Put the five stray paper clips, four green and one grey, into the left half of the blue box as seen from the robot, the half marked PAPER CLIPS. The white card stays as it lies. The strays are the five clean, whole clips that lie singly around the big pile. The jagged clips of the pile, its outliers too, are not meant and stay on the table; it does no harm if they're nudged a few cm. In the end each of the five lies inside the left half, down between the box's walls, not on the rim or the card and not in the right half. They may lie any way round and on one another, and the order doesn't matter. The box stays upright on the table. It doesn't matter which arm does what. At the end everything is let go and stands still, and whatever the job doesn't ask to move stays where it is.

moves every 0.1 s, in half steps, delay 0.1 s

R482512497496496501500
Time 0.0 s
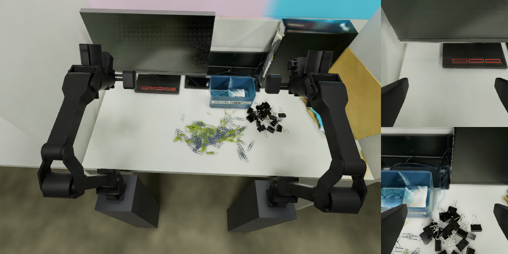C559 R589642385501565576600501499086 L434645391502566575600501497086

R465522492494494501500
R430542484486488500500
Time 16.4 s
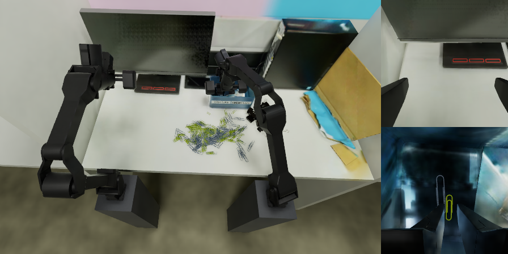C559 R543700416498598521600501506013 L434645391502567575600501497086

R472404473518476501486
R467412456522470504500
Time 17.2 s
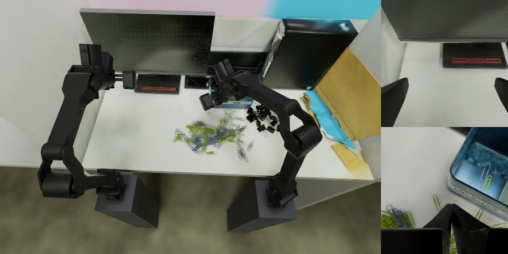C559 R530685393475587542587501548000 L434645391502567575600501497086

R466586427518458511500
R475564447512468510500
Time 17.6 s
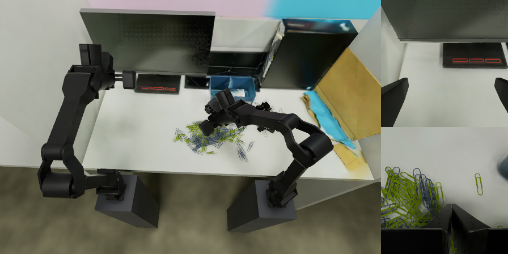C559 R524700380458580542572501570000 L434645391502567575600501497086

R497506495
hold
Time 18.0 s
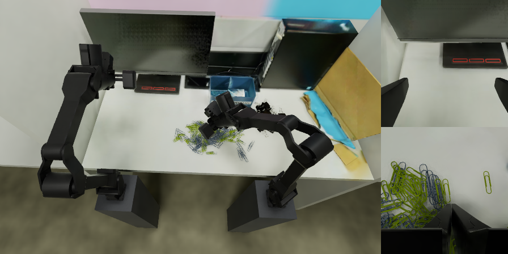C559 R523702378456579542570501571000 L434645391502567575600501497086

hold
R484508513
R469516529
R466522533
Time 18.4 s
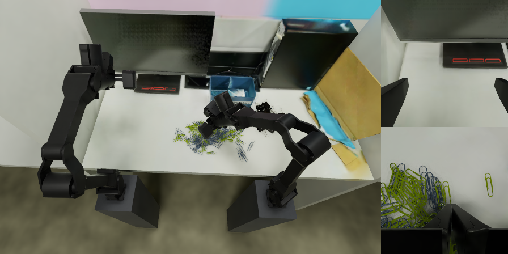C559 R521703380456579541570501572000 L434645391502567575600501497086

R473522528
R485518516
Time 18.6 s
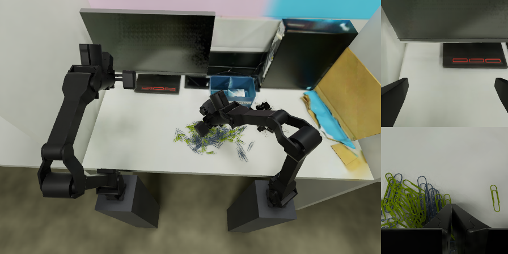C559 R518705383456579542569501572000 L434645391502567575600501497086

R493512505
R500510502
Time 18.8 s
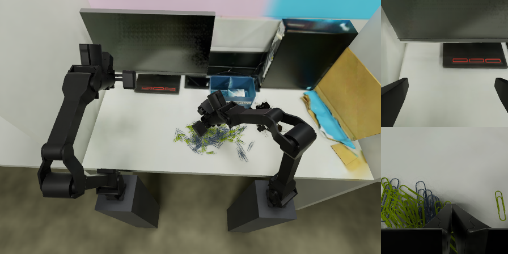C559 R517707384456579542569501572000 L434645391502567575600501497086

R502510500
R507506505
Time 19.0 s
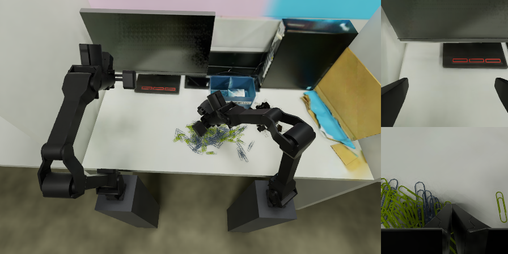C559 R516707384455579542569501572000 L434645391502567575600501497086

R512506510
R518504511
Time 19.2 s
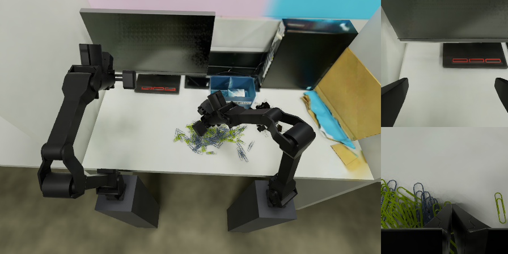C559 R517707385455579542570501572000 L434645391502567575600501497086

R519504507
R513494504
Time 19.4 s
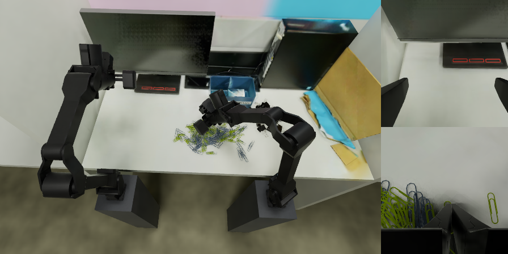C559 R518707386455578542570501572000 L434645391502567575600501497086

R506484499
R503486494498500500521
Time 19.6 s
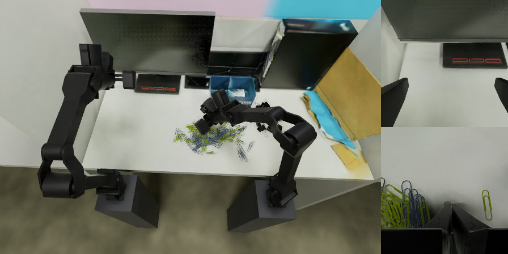C559 R520707386455579542570502572000 L434645391502567575600501497086

R501490492500498500521
R503498494500500500517
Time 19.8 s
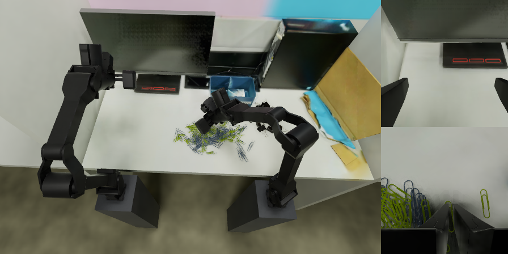C559 R520705386456579541570502572014 L434645391502567575600501497086

hold
hold
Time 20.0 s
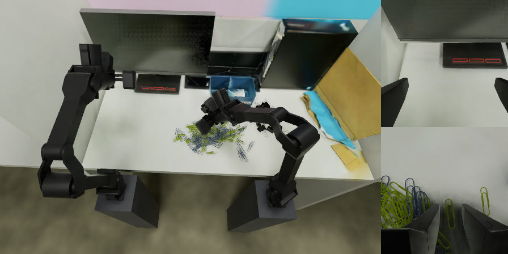C559 R520705385456580541570502572020 L434645391502567575600501497086

hold
hold
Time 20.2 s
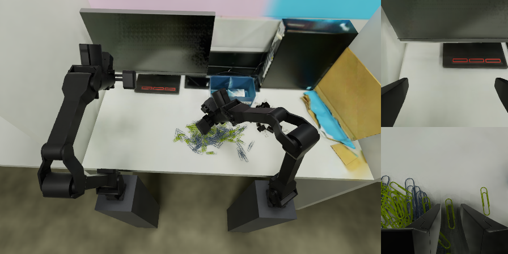C559 R520705386456579541570502572019 L434645391502567575600501497086

R497502504
R495506505
R495510503
R498512500
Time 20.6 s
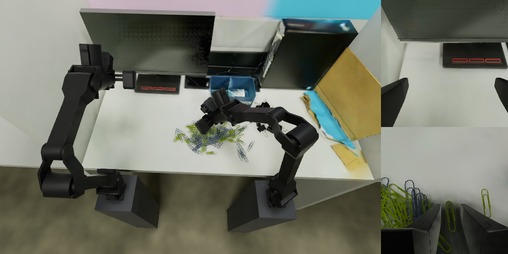C559 R520706386455579541570502572019 L434645391502567575600501497086

R500510500
R500510500
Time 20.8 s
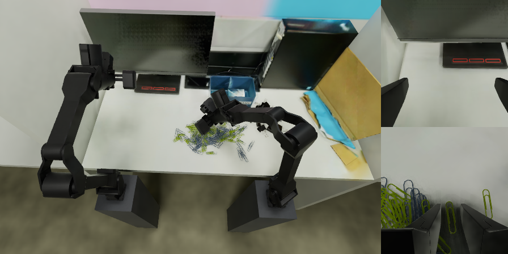C559 R519707386455579542570502572019 L434645391502567575600501497086

R500510498500500500496
R500506498
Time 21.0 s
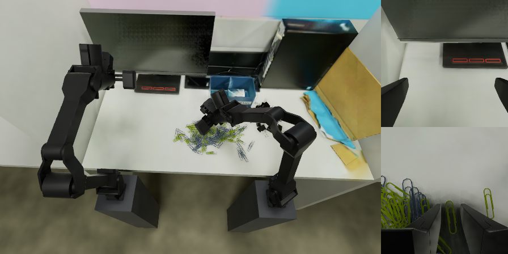C559 R519708386455579542570502572019 L434645391502567575600501497086

R500506498500500500482
R501506496498498498488
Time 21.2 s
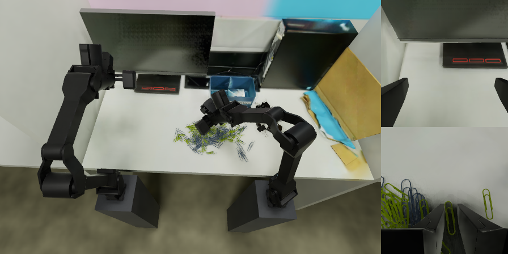C559 R519708386455579542570501572008 L434645391502567575600501497086

R502490498
R501472496
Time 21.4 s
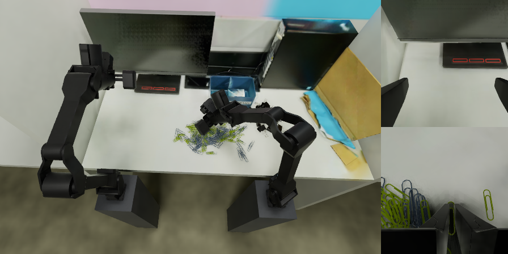C559 R519708386455579542570501572003 L434645391502567575600501497086

R500480498
R500490500
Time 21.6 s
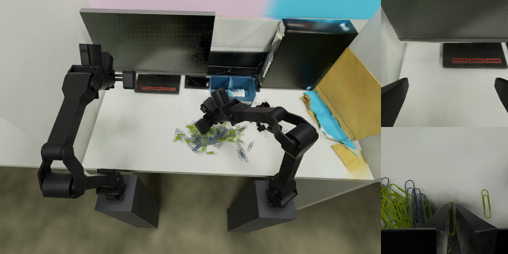C559 R519705386456580541569501572003 L434645391502567575600501497086

hold
hold
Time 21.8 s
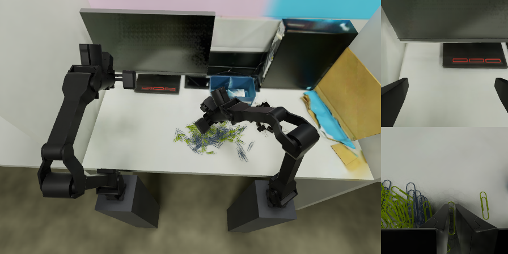C559 R519704386456579541569501572003 L434645391502567575600501497086

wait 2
R503480507500506500497
R508458515498512500497
R515420533496522497497
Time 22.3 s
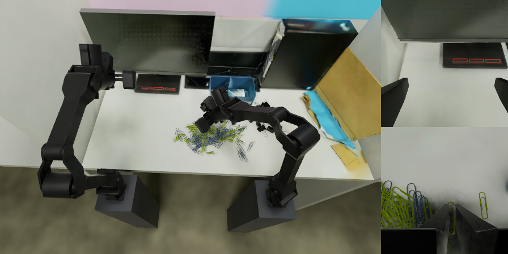C559 R520702387456580542571501571003 L434645391502566575600501497086

R523392544494530497497
R529392554493534495497
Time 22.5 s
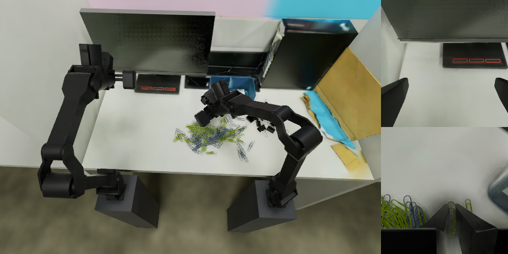C559 R521694391461581544576501565003 L434645391502566575600501497086

R534408561491534494497
R546454577485536491497
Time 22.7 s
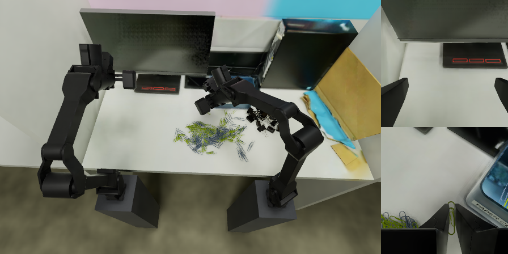C559 R524683397468582546583501555003 L434645391502566575600501497086

R554488588481540491497
R560536589479542492497
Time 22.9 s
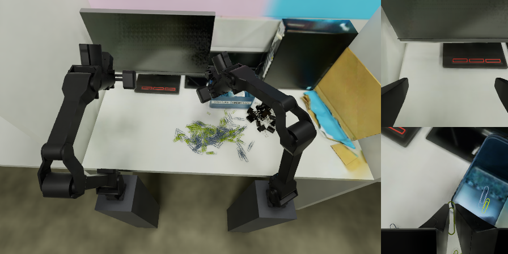C559 R529679405476586546590501544003 L434645391502566575600501497086

R559566585479542494497
R550586574478540496497
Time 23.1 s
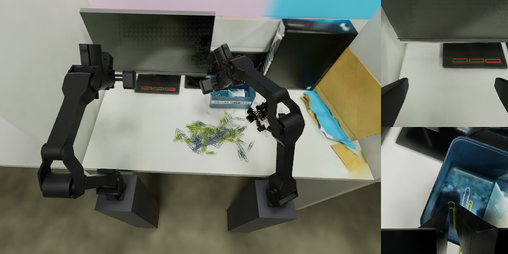C559 R535683414485589542595501530003 L434645391502566575600501497086

R546588563482538497497
R531566542488526498497
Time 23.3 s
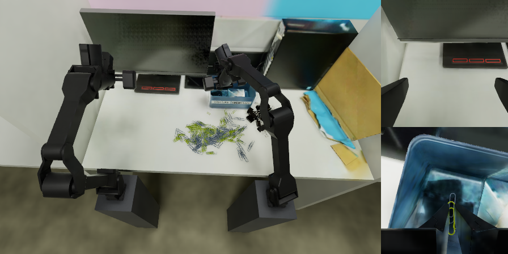C559 R540692421493593537599501516003 L434645391502566575600501497086

R522548528492518499497
R508520514496508499497
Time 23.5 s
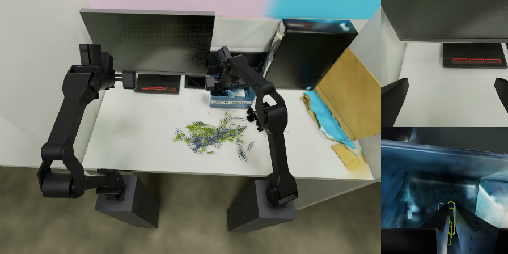C559 R543699425496594534600501508003 L434645391502566575600501497086

R503504505
hold
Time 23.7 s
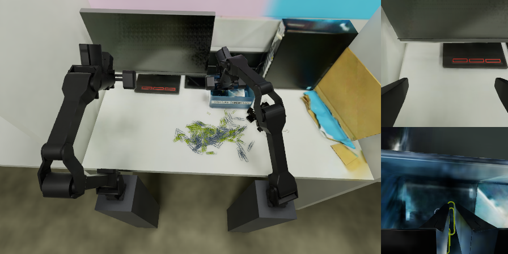C559 R544701426497594533600501505003 L434645391502566575600501497086

hold
hold
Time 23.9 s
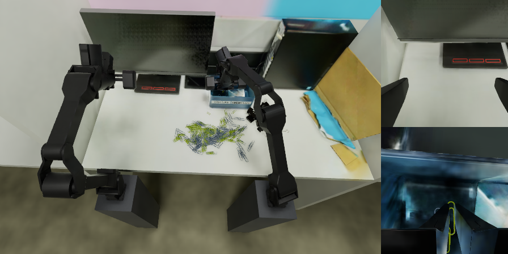C559 R544701426497594533600501505003 L434645391502566575600501497086

hold
R500500500500500500514
R500502500500500500512
R494482485504498501511
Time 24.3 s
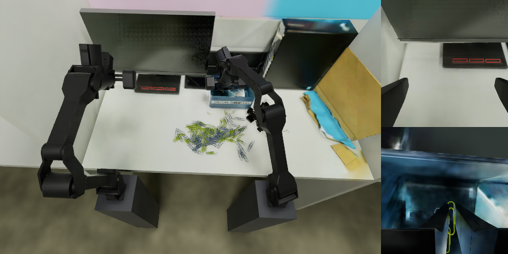C559 R544701426497594533600501505012 L434645391502566575600501497086

R487464467508496501500
R476430439518492501512
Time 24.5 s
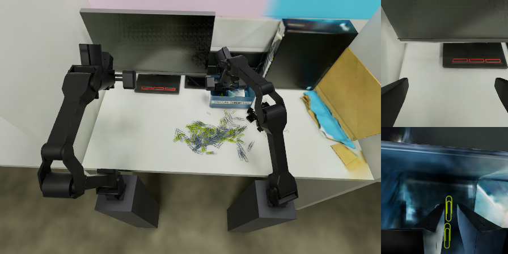C559 R543699424497594534600501506013 L434645391502566575600501497086

R467408417524490502509
R465418407524488502505
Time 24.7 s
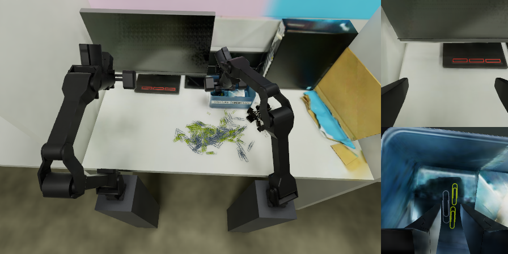C559 R541691417495591540600501509022 L434645391502566575600501497086

R469440409522488504500
R470494416518486503500
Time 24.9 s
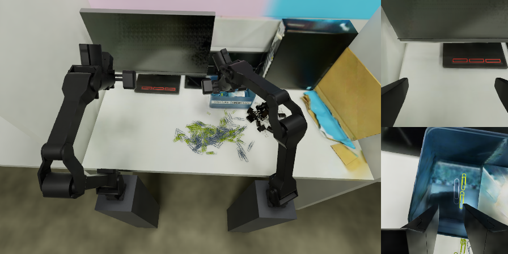C559 R537682408492587548599501514023 L434645391502566575600501497086

R469530422518484503500
R468580440514480502500
